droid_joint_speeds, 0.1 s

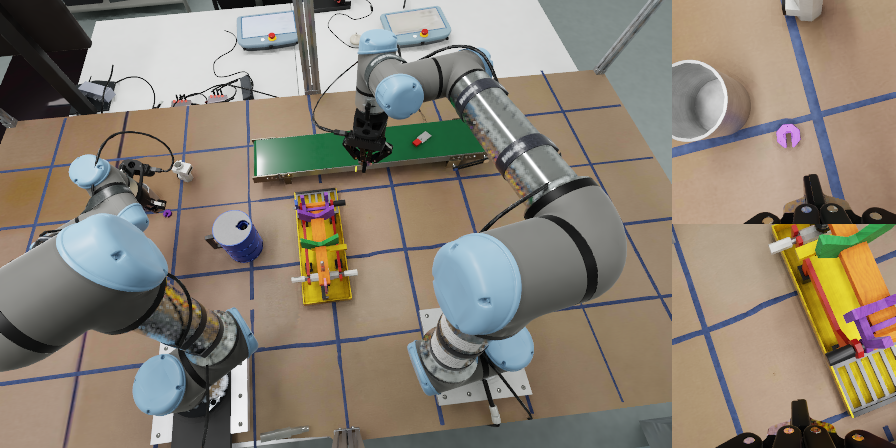R joints 99 -79 86 -84 -84 -150, 472 -130 258, -23 9 -97, 34 94 0, 0. L joints -59 -97 -125 -35 86 44, 504 504 105, 23 3 -97, -21 -97 -8, 0. Camera -36 -11 1019, 42 -3 -91, -11 -99 -2

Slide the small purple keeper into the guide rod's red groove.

[0.00, 0.00, 0.00, 0.00, 0.00, 0.00, 1.00, 0.36, -0.15, -0.34, 0.72, -0.56, 0.18, 1.00]
